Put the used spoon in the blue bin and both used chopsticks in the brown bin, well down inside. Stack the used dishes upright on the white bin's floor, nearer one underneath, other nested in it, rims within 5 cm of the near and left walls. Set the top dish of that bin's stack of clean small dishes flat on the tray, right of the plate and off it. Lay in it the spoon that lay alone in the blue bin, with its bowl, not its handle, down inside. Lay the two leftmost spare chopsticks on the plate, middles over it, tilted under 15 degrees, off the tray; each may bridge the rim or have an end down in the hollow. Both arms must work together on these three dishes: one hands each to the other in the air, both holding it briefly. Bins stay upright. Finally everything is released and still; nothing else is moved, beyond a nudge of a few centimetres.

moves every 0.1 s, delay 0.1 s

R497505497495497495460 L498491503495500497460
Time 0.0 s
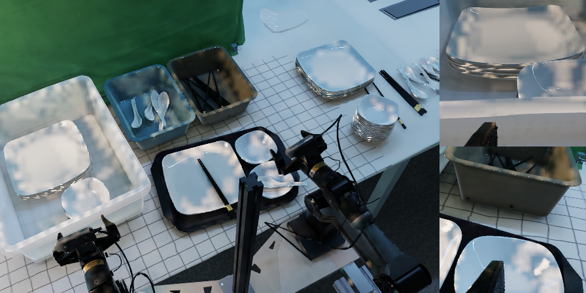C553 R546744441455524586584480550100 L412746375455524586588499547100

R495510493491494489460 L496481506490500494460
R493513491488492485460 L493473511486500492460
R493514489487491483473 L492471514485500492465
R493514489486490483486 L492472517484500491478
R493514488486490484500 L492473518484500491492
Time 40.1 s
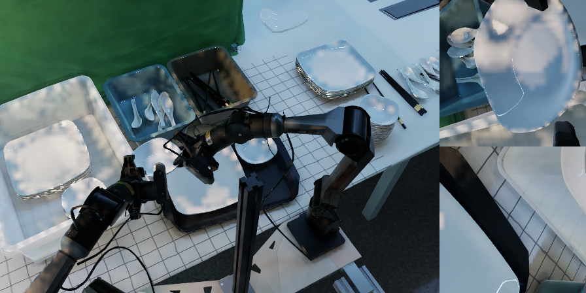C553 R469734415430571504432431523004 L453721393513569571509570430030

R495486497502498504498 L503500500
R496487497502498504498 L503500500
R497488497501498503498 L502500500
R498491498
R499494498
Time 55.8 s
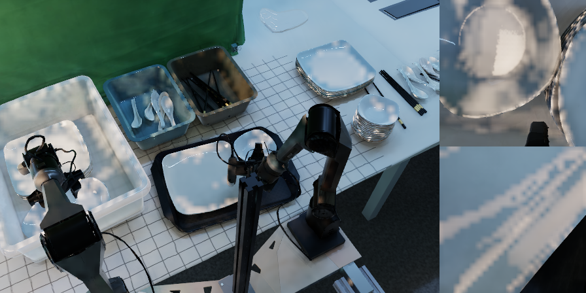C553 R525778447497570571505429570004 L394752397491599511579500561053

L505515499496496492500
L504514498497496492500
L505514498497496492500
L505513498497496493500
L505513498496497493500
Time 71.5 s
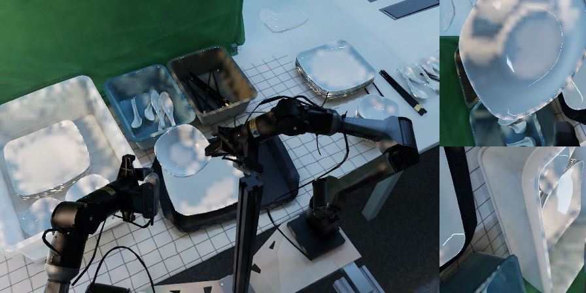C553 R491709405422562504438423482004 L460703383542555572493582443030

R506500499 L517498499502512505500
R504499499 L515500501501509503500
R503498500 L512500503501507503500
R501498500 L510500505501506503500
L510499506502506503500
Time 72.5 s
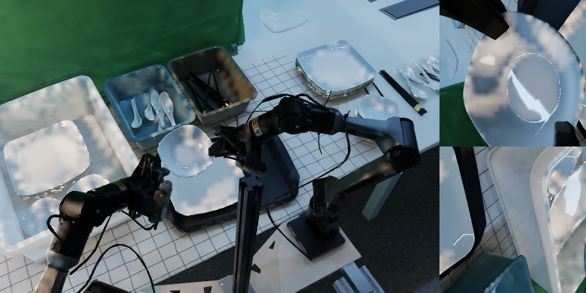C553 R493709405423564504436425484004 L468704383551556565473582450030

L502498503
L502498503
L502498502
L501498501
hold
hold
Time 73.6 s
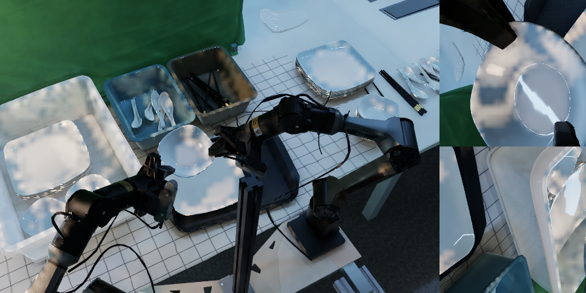C553 R493709405423564504436425484004 L471705385551554567474584452030

L507516510501496500500
L506515509501497500500
L505513507
L504510506
L504509506
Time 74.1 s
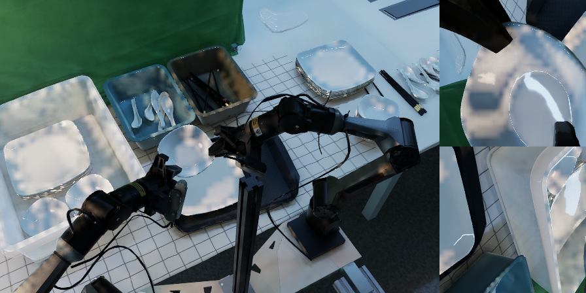C553 R493709405423564504436425484004 L474709389548553570476585453030

L504509506
L504510506499499500500
L504510506
L502508504
L501506501
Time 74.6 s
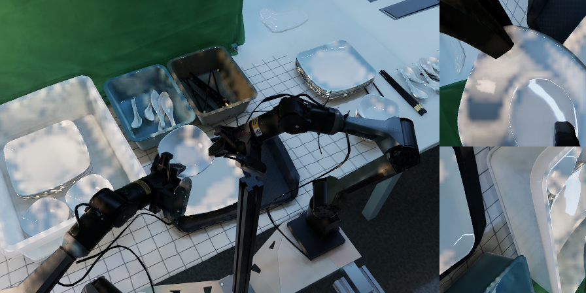C553 R493709405423564504436425484004 L476711391548553570476585452030

L499505500
L499505500499499500470
L499505500500499500470
L499505500500499501485
L499503500
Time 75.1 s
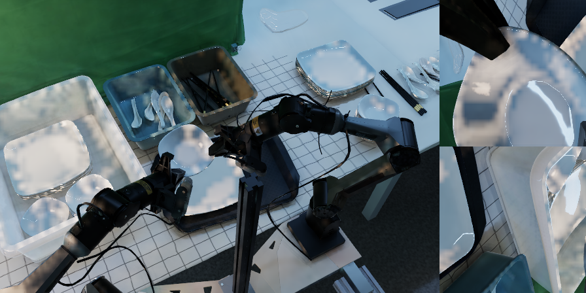C553 R493709406423564504436425484004 L476712392548553570477585452004

L499503499
L499502499
L499502499
L499502500
L499502500
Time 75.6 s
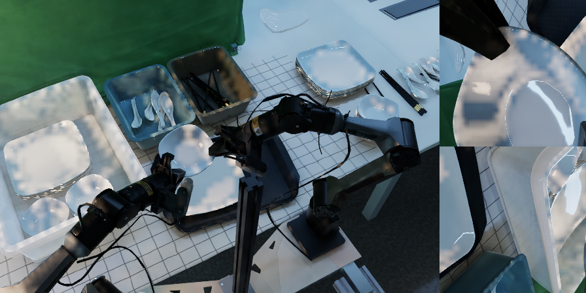C553 R493709406423564504436425483004 L477712392548552570477585453004

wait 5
R500500500500500500528
R500500500500500500528
R500501500501500500519
R502503499 L501493501
R503503500 L502492501
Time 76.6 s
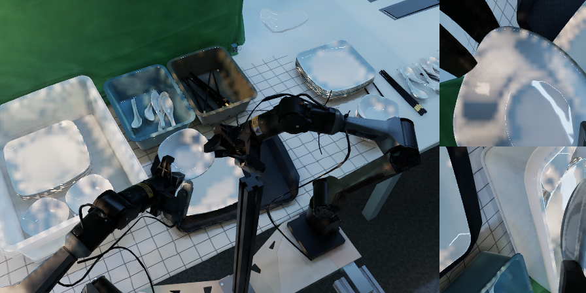C553 R492708406422563504438423486031 L476715391547555569475583450004

R502503500 L502493501
R502503500 L501493501
R502503500 L501493501
R502503501 L501495501
R502502500 L501497500
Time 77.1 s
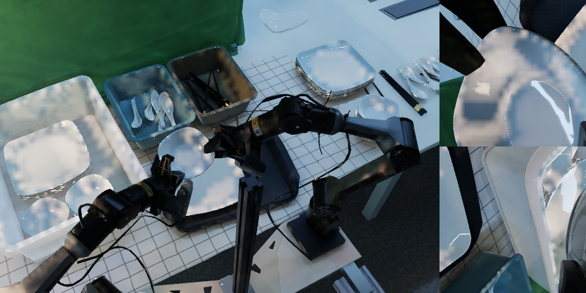C553 R492709405422563504437424485031 L476714391547554570476584451004

R501502500 L501498500
hold
hold
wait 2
R512492501499501500500
R524483502
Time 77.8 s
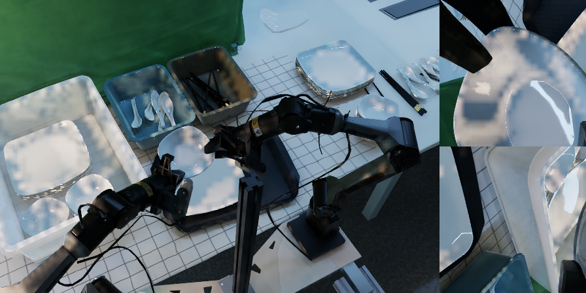C553 R493709405423564504437424484031 L476713391547554570476584452004

R531481507497506502495 L488502503498493497496
R530481512496511505495 L477505506496486494496
R527486519494516507495 L468508509494480493496
R525491524492519507495 L464511509494478493496
R524497527492521507495 L462512508493477493496
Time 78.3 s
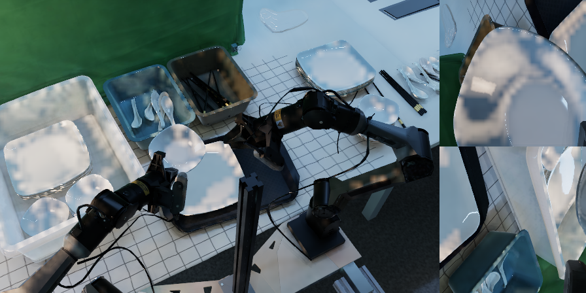C553 R504702409420559511440420494024 L471714394540554574489583446004

R523500526492522507500 L461513507493477493496
R522500525491522508500 L461514506493477493496
R521498526492523509500 L461515505493477494496
R520497527493523509500 L462515504493477494496
R519496525493522510500 L462515504493476494496
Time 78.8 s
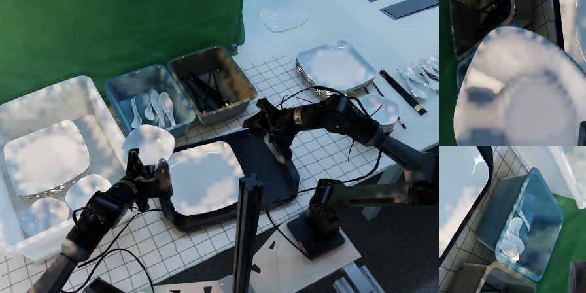C553 R515702420422554531449416519021 L457716398522555580516579441004

R520496526493523510500 L462515503493476493496
R520497524493522511500 L462515504493476493496
R520497523493522511500 L463517503493476494496
R520497523494522511500 L463517503493476494496
R520497523494522511500 L463518503493476494496
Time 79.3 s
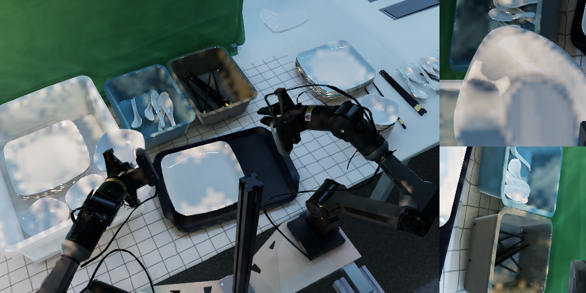C553 R525702430429549551468414539021 L443718401502558582543573447004

R521497523494522512500 L463518503493476494496
R520498523494523511500 L465518502493476494496
R513497516496516509500 L475514500495483497496
R505497508498508506500 L485509498496490499496
R501497503500503504500 L492506498497496501496
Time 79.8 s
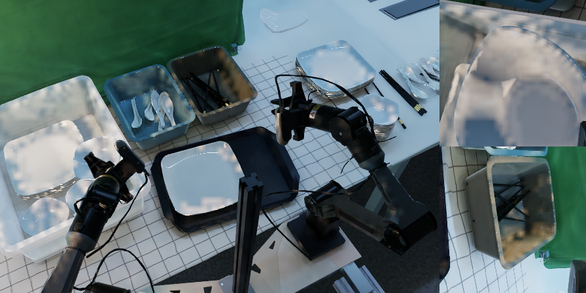C553 R532702438441546566489414551021 L432723402485563576563566459004

R499497502500502503500 L494505498497498501496
R499496502500502503500 L495505498497498501496
R499496503500501503500 L495505498497499502496
R499497502 L497504498
R499498501 L498502498
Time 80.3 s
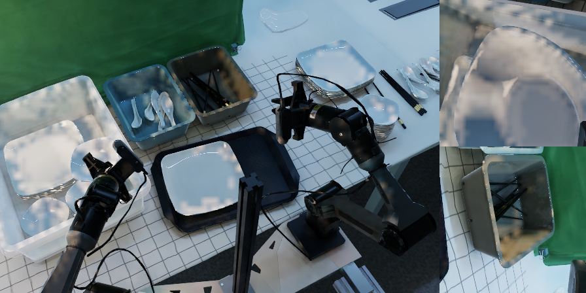C553 R533702438441545567492414551021 L431723402483564575564565459004

L499502499
hold
hold
hold
R508501508498508503500
R517502515496515506500
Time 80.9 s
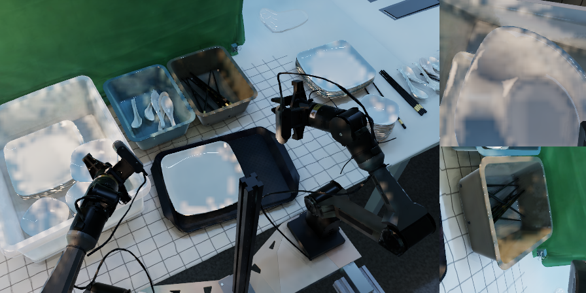C553 R533701439442544568494414551021 L430724402482565574563565458004

R523502520495520508500 L490503501500492497496
R525503521495521509500 L481506503499485495496
R526503521495521509500 L474508504498479494496
R526504521494520510500 L472509504498478493496
R527505522494520510500 L471508503498477493496
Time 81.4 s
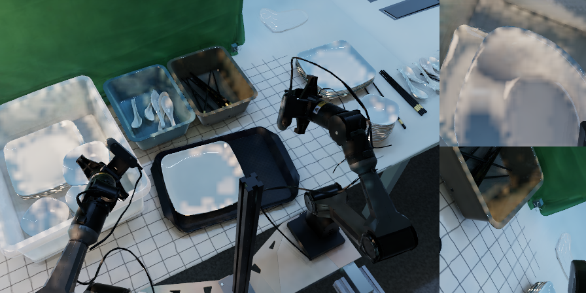C553 R542702447459543580519418554021 L425726403474567569572562467004

R527505522494519510500 L471508503498477493496
R527506521494518509500 L472508503498477493496
R526508520493518509500 L472508502499477494496
R527509519493518510500 L472509502499476494496
R530507520494520511500 L472509502499476494496
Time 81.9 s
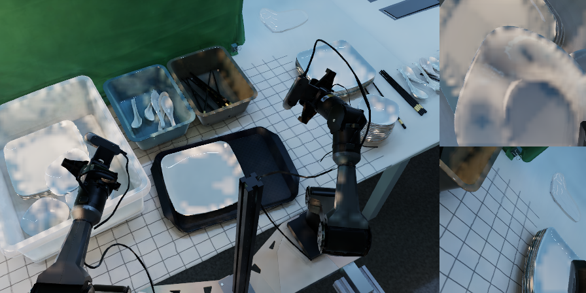C553 R554703456477544587548427549021 L413731405460573556584554489004

R534505522495521509500 L472509501499476494496
R536504522496521509500 L473510501499477494496
R538503522496521509500 L473510500499476494496
R539503522496521509500 L473511500499476495496
R539503522496521509500 L474511499500476495496
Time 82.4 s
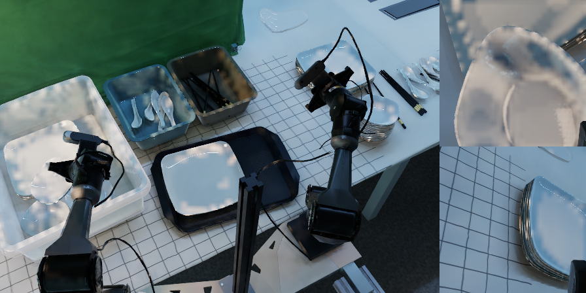C553 R567706465496549587571441537021 L402735407451578539587547516004

R540503521496521509500 L474511499500476495496
R542503520496521509500 L474511498499476495496
R542504520497520510500 L475511498499477495496
R529502514498514506500 L483507497499483497496
R529502513498513506500 L485508497500483497496
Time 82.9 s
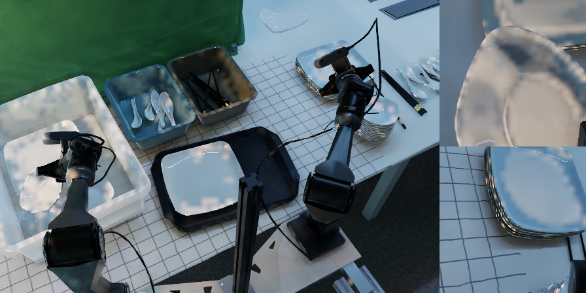C553 R583709473513556582588455517021 L392740408446581522581543541004

R534503515497515507500 L483510496500481496496
R529501512498512505500 L486509497500484496496
R530502513498513506500 L486511495499484496496
R535505514497515507500 L486514495499482496496
R529502511498512505500 L489512495499485496496
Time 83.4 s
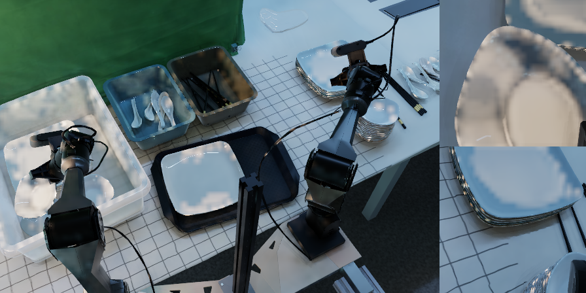C553 R595712479521561576594467500021 L385744408446583510572540556004

R531504511498513506500 L490515494499487497496
R534505513498514507500 L492518495499488497496
R530504511498513506500 L494516495499490498496
R532505511497513506500 L496520496500492498496
R535506512497514507500 L497523497500494499496
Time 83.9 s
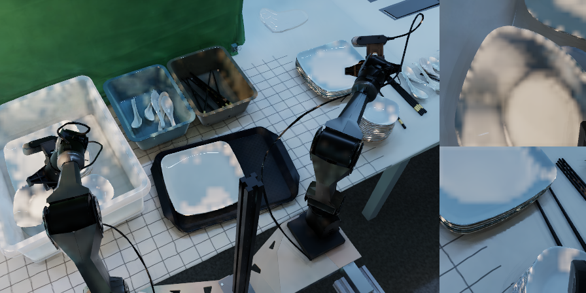C553 R608714485529566570596478482021 L381751407448585500564539566004

R531506509497512506500 L498522496499496499496
R532508509497513507500 L499526496499497500496
R534509510497514508500 L498528495
R530507508497513507500 L498524495499498500496
R531508508497513507500 L499515496
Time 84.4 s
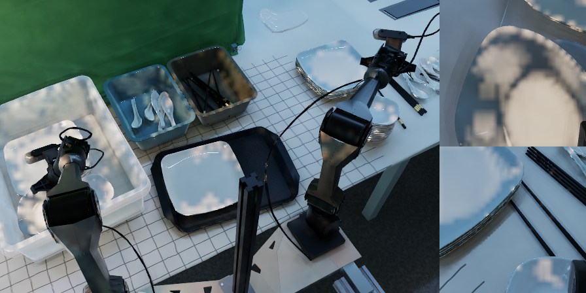C553 R622718490534571562592488463021 L380760407449586498562539569004

R531508507497513506500 L500507496
R530507507497512506500 L500503496
R520505503497508503500 L500502495
R516503502497506503500 L500502494498499501522
R515503502497506502500 L500502494498499501522
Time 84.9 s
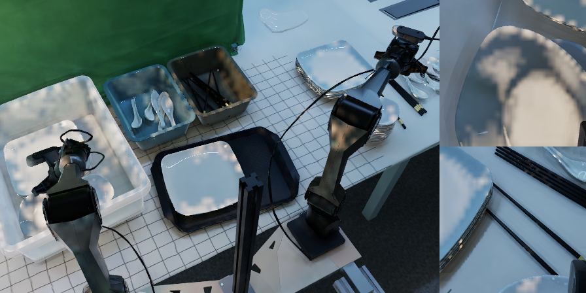C553 R633721494537575555585496448021 L380763407449586498561539569008

R515503502498506502500 L501502495499499500515
R513503501498505502500 L501501497
R512502500498504502500 L501501498
R510501500497503501500
R509501500497503501500
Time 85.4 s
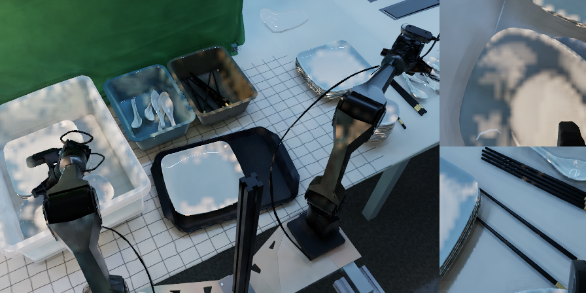C553 R638723496537577552581500441021 L380763406448585497561539569025

R509501500498503501500
R509501499498503501500
R506500498
R503499497
R502499497
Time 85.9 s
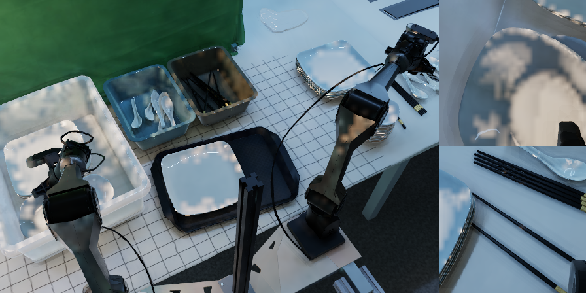C553 R641724497537578550578502438021 L380763406448586497561540569025

R502499497498499498500
R501499497498499498500
R501498497498499498500
R501499498
R500499498
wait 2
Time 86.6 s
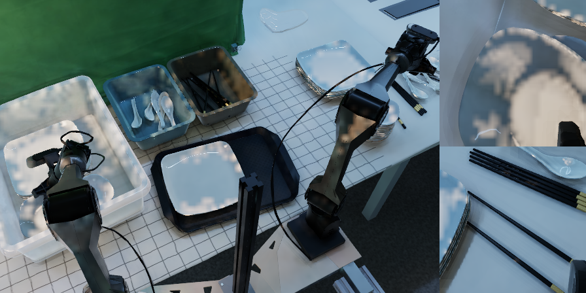C553 R641724497538579549578501438021 L380763406448586497561539569025

hold
R501509511498495500500 L505492500501501499500
R503519522496489500500 L509484500
R503528530495486500500 L512478500501502498500
R501534533495484501500 L511479501503504495494
R499535534495484501500 L510482503505506493494
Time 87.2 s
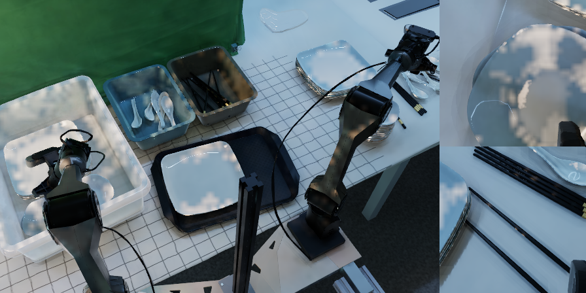C553 R644729502534580548584496446021 L382759405450587497561537570024

R498532534496484501500 L508485503506507492500
R497532534496484501500 L504488503508507491500
R496533533496483501500 L501491502509508490500
R496533532496483501500 L500492503510509490500
R496535530496483501500 L501495501511510489500
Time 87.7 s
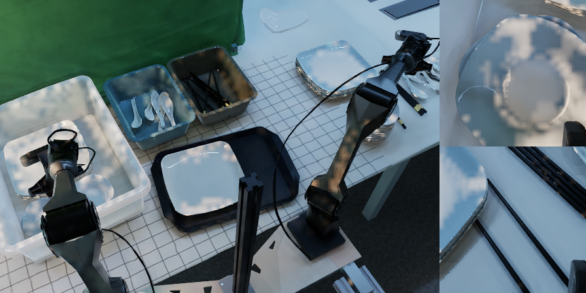C553 R646743514524584549594493466021 L385754404462592508570523568020

R495536529496482501500 L501496499512510488500
R494532524496484502500 L501496500511509490500
R492534519495483502500 L500495500512510489500
R490538516495481503500 L500495498514511488500
R490528512496485502500 L499496500511509492500
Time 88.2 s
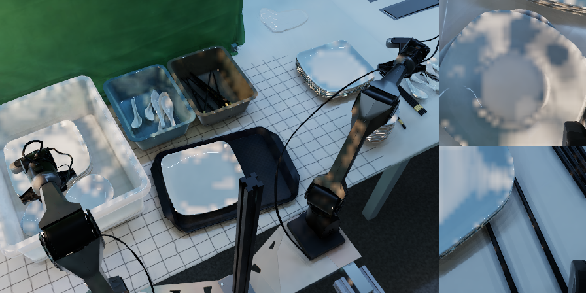C553 R646758523512588547599491490021 L385753401481595524578500562020

R485529505496484503500 L500496500512509492500
R482530500495482504500 L500496499514509490500
R484522500497485503500 L499496499511508493500
R484523498497488504500 L501497499510508493500
R484521498498491503500 L502498499509507494500
